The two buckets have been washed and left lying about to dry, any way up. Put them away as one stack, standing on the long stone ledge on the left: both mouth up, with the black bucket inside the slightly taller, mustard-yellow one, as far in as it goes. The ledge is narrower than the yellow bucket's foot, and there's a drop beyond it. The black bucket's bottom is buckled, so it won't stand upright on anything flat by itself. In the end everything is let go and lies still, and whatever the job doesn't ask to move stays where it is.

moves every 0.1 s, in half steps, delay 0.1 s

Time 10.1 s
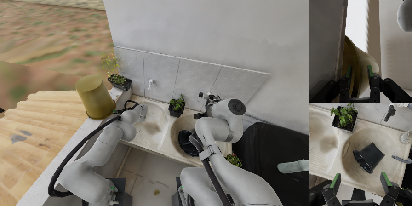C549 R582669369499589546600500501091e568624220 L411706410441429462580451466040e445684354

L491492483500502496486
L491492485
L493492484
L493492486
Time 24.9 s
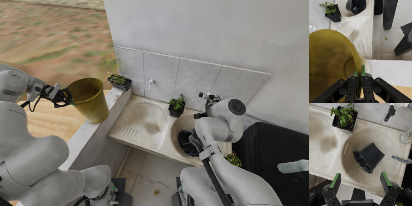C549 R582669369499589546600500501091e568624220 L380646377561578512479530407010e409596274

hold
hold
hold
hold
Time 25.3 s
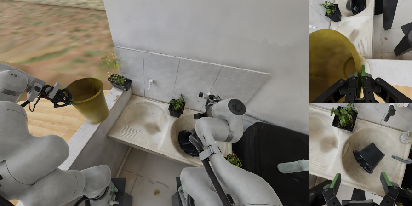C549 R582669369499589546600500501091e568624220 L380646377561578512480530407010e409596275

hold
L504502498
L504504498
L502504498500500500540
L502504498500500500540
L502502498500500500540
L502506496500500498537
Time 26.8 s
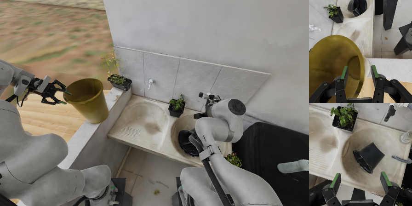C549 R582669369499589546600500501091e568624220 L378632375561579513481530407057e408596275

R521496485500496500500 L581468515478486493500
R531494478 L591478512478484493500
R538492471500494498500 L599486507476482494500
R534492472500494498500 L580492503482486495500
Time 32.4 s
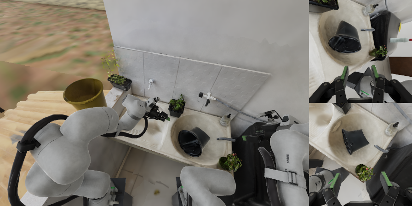C549 R633658332486589544595500530091e574636211 L527692378578562499558426465057e427597288

L556566500482478501500
L558568502482476501500
L566574502480474499500
L554564500484478501500
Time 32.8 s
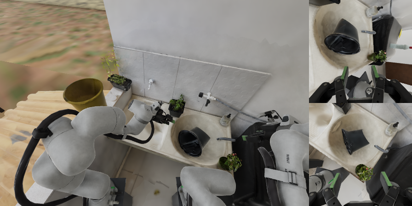C549 R633658332486589544595500530091e574636211 L536700377579562501560423477057e430599295

L556568500482478501500
L558570502482476501500
L564574500480472501500
L554566498484478501500
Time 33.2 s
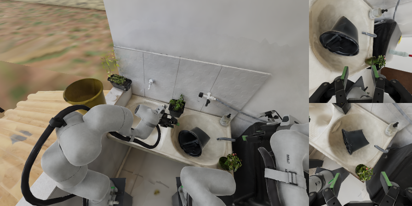C549 R633658332486589544595500530091e574636211 L544706375579561503561422487057e433601302

L556568498482478501500
L556570500482476501500
L562576500482472501500
L552568499486478503500
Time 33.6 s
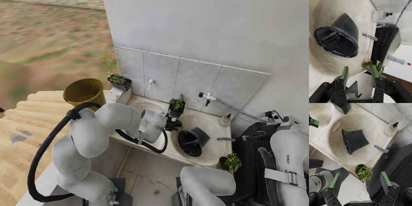C549 R633658332486589544595500530091e574636211 L555715373579561506561421502057e439607311

L554572496486478503500
L556574498486478503500
L560580498486476503500
L548570499488480505500
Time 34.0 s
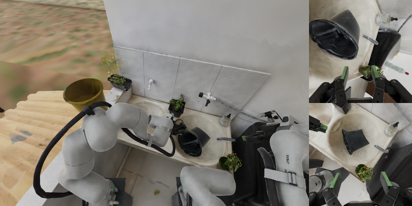C549 R633658332486589544595500530091e574636211 L564723371579561509559421516057e446613318

L548576501488480505500
L548580503488478505500
L550584503488478505500
L542574501490482507500
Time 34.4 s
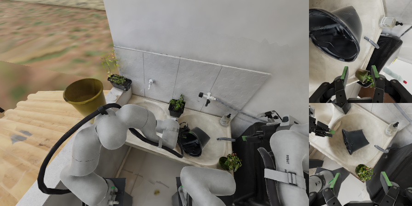C549 R633658332486589544595500530091e574636211 L573731369579561512556422527057e454620322

L538570505494486506500
L531560512496490506500
L523554516498492506500
L517548517498492506500
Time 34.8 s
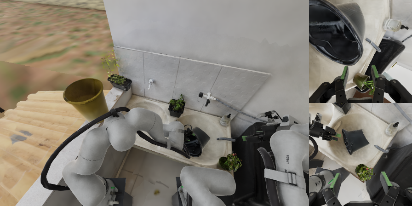C549 R633658332486589544595500530091e574636211 L580739369578561513554423534057e462627323

L513544515498492506500
L509538511501494508500
L505536510501496508500
L503534508501496508500
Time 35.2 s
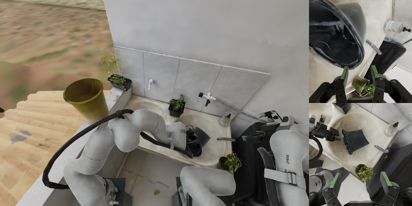C549 R633658332486589544595500530091e574636211 L584742370578561514553424536057e465632324

L501532508499496508500
L501532508499496508500
L496530506498496506500
L494526504500496506500
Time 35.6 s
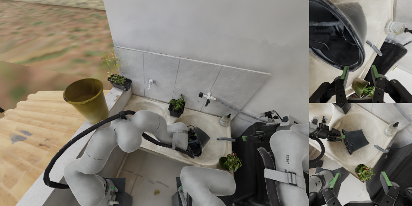C549 R633658332486589544595500530091e574636211 L586744371578561515553424537057e467634325

L490522503500496506500
L488518503500498506500
L486516503500498506500
L484516503500498506500
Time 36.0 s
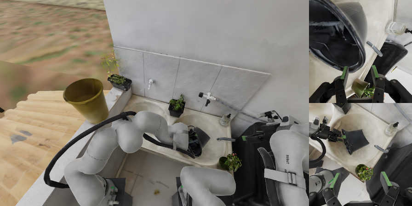C549 R633658332486589544595500530091e574636211 L587745371577562515553424537057e468635324

L486516503500498506500
L490510503
L494506502
hold
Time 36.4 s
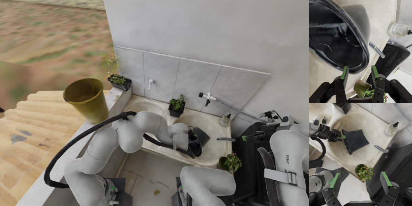C549 R633658332486589544595500530091e574636211 L585747371576564516555425538057e468636325

hold
hold
hold
L511498509496506496500
L521500521493510492500
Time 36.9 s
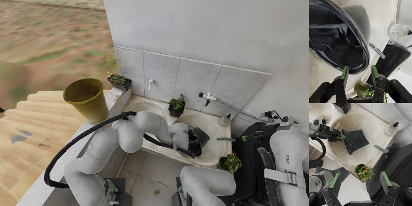C549 R633658332486589544595500530091e574636211 L585748371575564516555425537057e469636325

L536510526491514489500
L544522527489514487500
L549532519489512487500
L555532506489512489500
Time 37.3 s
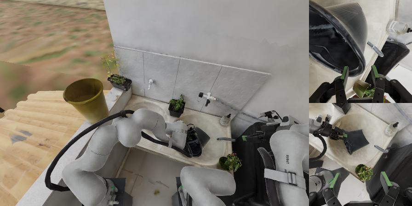C549 R633658332486589544595500530091e574636211 L589748375579561510555424535057e466641332

L552526499491508491489
L546516495491506493489
L536506492494504494461
L527500488496504496470
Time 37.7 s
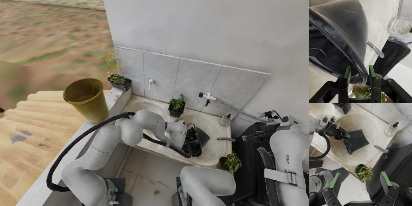C549 R633658332486589544595500530091e574636211 L593753377581559506553423535045e467648335

L521496487496504496472
L517494485496504498481
L515496485496504498491
L515496485
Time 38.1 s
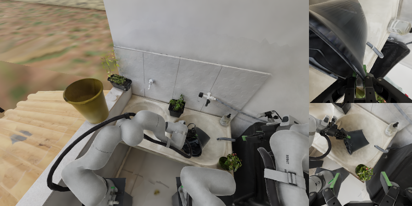C549 R633658332486589544595500530091e574636211 L595753378581558506553423536016e467650335

L511498485
L507500489
L502502496
hold
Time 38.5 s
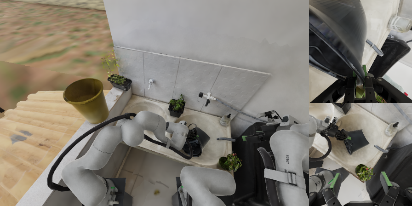C549 R633658332486589544595500530091e574636211 L597752376582558504553423536016e468650334

L496502502
L496500502
L498500502500500500485
L498500500500500500485
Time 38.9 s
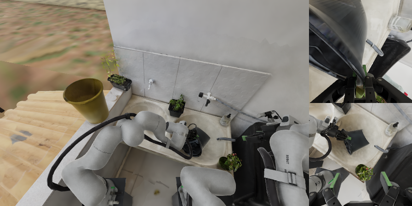C549 R633658332486589544595500530091e574636211 L597753376582558504553423536015e468650334

L498478498500500500487
L494462494500500500493
L489430491500500500493
L485400487500498500493
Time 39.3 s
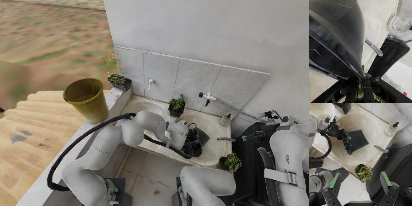C549 R633658332486589544595500530091e574636211 L597751377582557504552423536007e468649334

L479368487500502502494
L473340492502504504494
L466322498504508506494
L464362496502508504494
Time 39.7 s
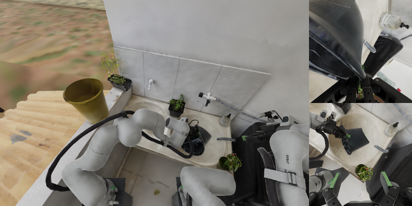C549 R633658332486589544595500530091e574636211 L598737377582557503553423536007e465641331

L458364495502510506494
L457362489501514508494
L459344487501518512494
L453328483501522516494
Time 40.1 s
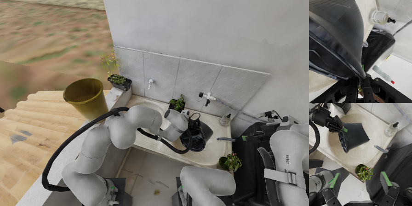C549 R633658332486589544595500530091e574636211 L595718378581559499556424532006e460628325

L459366483501516512494
L452366477501518514494
L436372472499524520494
L422364467498530526494
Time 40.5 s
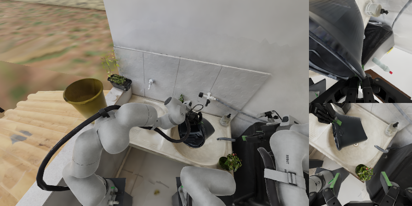C549 R633658332486589544595500530091e574636211 L591699376576564490564428526006e455617317

L402354470500534528494
L394348475502536528494
L386356476502538528494
L380366476502540528494
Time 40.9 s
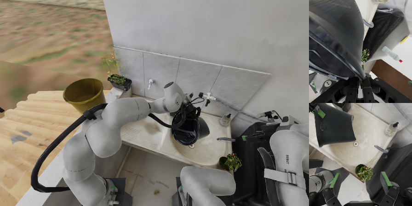C549 R633658332486589544595500530091e574636211 L577681372562575476579440514006e448610312

L378376476502542526494
L378382478504542524494
L378388478506544524494
L376390476505546522494
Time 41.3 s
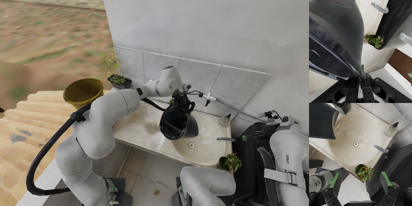C549 R633658332486589544595500530091e574636211 L560667369544583466588453500006e442607309

L376392476507548522494
L376392476509550519494
L376394478511550517494
L376394478511552517494
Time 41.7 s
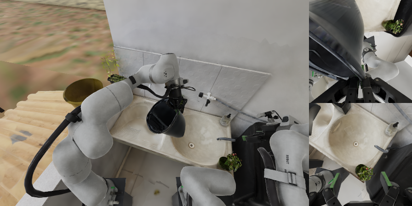C549 R633658332486589544595500530091e574636211 L536652365520589460592469477006e440606308

L374394478511552517494
L374394478513552517494
L378392480515552515494
L378390480517554515494
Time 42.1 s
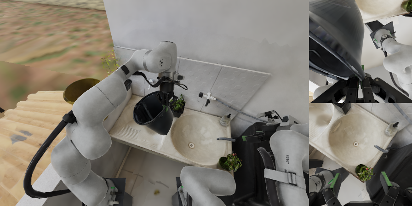C549 R633658332486589544595500530091e574636211 L516639361498593462588484456006e439605307

L380388480517554515494
L382388480519554515494
L387386482519554513494
L389386481519554513494
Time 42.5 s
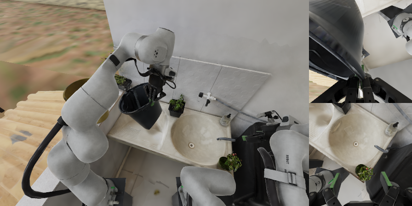C549 R633658332486589544595500530091e574636211 L495625360480594473577498437007e437603304

L391384483521554511494
L393384487521554511494
L393384489521552511494
L393384491521552511494
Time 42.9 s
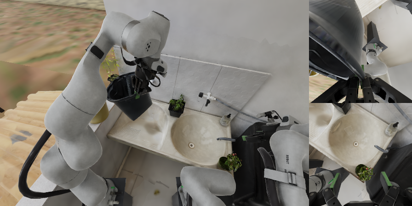C549 R633658332486589544595500530091e574636211 L477609359467594489562512422007e434600298

L391386495521550509494
L392388499521550509494
L386392504518548507494
L383396512518546507494
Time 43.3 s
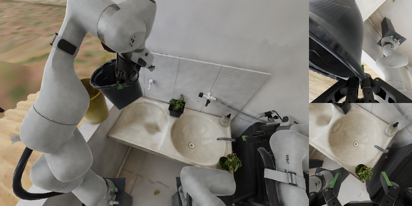C549 R633658332486589544595500530091e574636211 L459592358461592505545524414007e429598290

L393414519516542507494
L405430524515536507494
L418446526511534509494
L443464524509528507494
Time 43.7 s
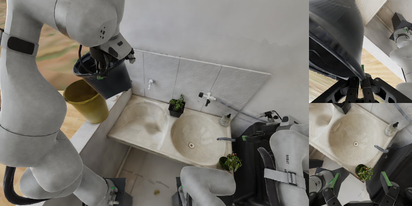C549 R633658332486589544595500530091e574636211 L444580359461590517534531411007e424596284

L444472528507526510494
L438474530505524510494
L428474533505524510494
L438476528505522510494
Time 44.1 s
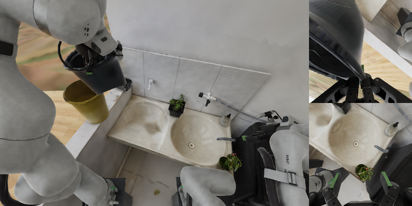C549 R633658332486589544595500530091e574636211 L431575361460589522526534410007e420596280

L446480526507522510494
L455484521505522510494
L461486521505520508494
L467488520505520508494
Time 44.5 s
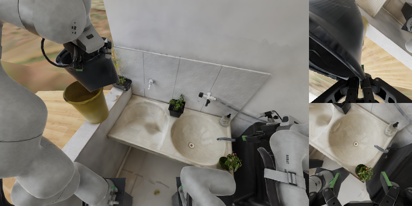C549 R633658332486589544595500530091e574636211 L421573364459588524523535409007e417596278

L473488520505518508494
L481488519505518508494
L485488517505516508494
L489488517504516506494
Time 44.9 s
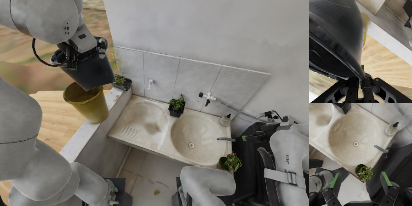C549 R633658332486589544595500530091e574636211 L416573365458587524521535409007e415596276

L489488517504516506494
L489486519504518506494
L493486516504516506494
L499486516504516506494
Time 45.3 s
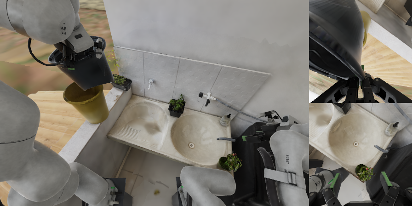C549 R633658332486589544595500530091e574636211 L414573366458587525520535409007e414596275

L505488514504516506494
L507488514504516506494
L509488513504514506494
L509488513504514506494
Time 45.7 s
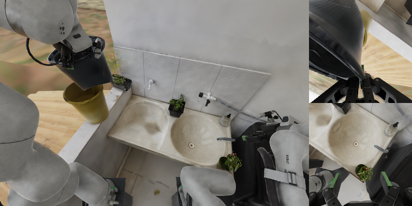C549 R633658332486589544595500530091e574636211 L413573366458587525518536408007e414596275

L507490510504512506494
L506492504502508504494
L504496500
hold
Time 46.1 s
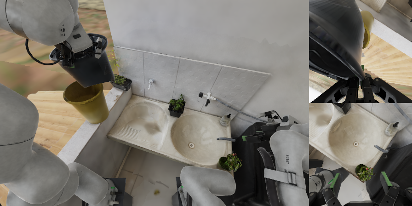C549 R633658332486589544595500530091e574636211 L413572368458586529513537408007e414596274

hold
hold
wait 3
L476500508500500502494
L451500513500502506494
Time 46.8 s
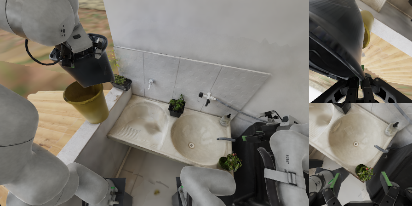C549 R633658332486589544595500530091e574636211 L413571367457585529512538408007e414596273

L425504519501504510494
L407510518499504510494
L419512511499504508494
L420524509499506510494
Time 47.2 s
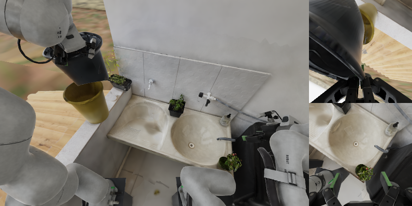C549 R633658332486589544595500530091e574636211 L403571371453583530509538408007e412596272

L423532511499506510494
L421540513499508512494
L425558511499506510494
L432574509499506508494
